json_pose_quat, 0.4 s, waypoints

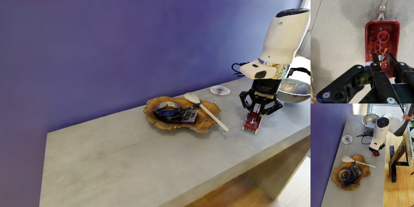R 383 204 59, 0 0 -100, -92 -38 0, 19. Camera 136 757 436, 74 -41 -54, -50 -87 -2
{"arm": {"position": [0.383, 0.204, 0.059], "rotation": [0.001, -0.831, 0.556, 0.002], "gripper": 0.019}}

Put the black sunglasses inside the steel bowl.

{"arm": {"position": [0.388, 0.213, 0.099], "rotation": [0.002, -0.832, 0.554, 0.001], "gripper": 0.018}}
